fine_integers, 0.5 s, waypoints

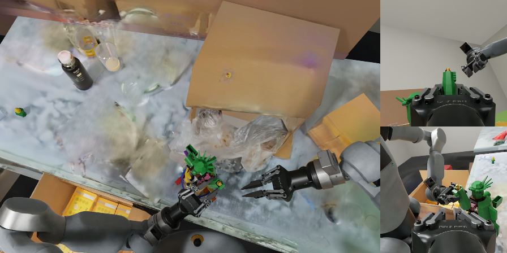R 255 -116 343, -12 87 -48, 98 1 -22, 17. L 286 -44 317, 45 -74 50, -76 -61 -23, 27. Camera 151 36 1158, 34 -1 -94, -4 -100 0
25520,-11602,34278,-16126,-14339,-7070,1740,28588,-4375,31665,10513,-7948,21093,2712

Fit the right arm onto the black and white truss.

25450,-11561,34272,-16120,-14337,-7051,1848,28670,-4296,31122,10523,-7897,21056,0
